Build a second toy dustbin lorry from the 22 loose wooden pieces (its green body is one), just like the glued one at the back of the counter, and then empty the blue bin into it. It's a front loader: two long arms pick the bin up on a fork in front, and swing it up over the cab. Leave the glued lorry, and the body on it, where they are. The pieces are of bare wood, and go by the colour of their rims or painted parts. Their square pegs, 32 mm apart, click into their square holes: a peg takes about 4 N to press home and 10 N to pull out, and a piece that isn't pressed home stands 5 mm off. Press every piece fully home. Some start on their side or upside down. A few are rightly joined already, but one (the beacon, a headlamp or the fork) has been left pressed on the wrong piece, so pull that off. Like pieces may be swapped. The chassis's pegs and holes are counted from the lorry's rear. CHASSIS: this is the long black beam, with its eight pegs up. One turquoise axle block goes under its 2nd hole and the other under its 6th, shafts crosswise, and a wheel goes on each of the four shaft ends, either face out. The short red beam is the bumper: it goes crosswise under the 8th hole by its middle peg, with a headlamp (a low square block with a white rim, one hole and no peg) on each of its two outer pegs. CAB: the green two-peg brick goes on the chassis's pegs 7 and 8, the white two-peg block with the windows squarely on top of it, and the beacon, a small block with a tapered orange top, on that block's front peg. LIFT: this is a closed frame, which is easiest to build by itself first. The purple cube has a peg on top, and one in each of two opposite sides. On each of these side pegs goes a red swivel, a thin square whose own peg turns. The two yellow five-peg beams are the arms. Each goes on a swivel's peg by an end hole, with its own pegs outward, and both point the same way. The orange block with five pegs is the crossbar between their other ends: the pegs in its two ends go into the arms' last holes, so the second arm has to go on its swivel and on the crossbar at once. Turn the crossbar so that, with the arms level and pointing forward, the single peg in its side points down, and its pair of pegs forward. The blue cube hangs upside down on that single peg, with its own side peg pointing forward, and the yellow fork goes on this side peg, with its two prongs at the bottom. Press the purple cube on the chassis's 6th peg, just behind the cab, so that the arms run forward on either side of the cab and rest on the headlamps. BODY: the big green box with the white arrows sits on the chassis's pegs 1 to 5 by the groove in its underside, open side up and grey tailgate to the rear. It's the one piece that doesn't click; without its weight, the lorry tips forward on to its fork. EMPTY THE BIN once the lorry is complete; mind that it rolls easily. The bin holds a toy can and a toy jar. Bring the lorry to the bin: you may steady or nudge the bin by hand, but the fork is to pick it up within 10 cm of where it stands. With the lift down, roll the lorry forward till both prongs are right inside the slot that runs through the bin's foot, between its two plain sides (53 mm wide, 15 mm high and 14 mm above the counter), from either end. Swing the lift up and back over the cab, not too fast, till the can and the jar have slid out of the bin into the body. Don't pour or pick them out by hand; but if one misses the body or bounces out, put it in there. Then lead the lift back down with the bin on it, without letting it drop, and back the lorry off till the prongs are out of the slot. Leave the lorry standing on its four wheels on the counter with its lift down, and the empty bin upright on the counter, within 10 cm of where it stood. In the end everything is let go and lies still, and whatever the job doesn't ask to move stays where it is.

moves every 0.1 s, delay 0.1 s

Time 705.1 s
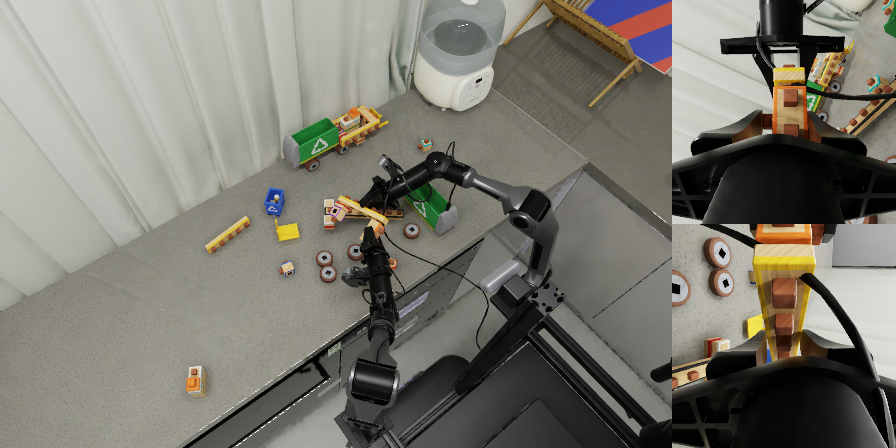C558 R522768434414544475458410488031 L528767414484494599541591512042

L498498499
L499498499
L499498499
L499498499
L499499499
hold
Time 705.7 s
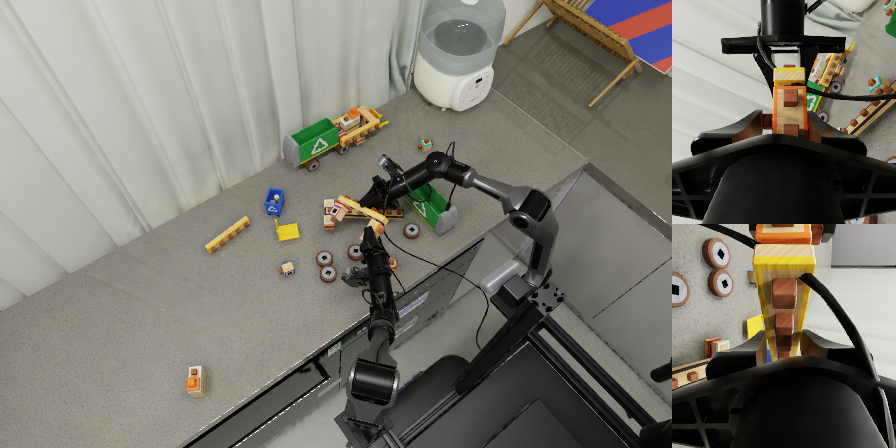C558 R522768434414543475458410489031 L528767414484493598541590513042

hold
hold
R500502494500498499490 L504494501500502499490
R500504489499496499490 L508489503500504498490
R500505485498495498490 L510486504500506497490
R499506482497495498490 L511483504500507497490
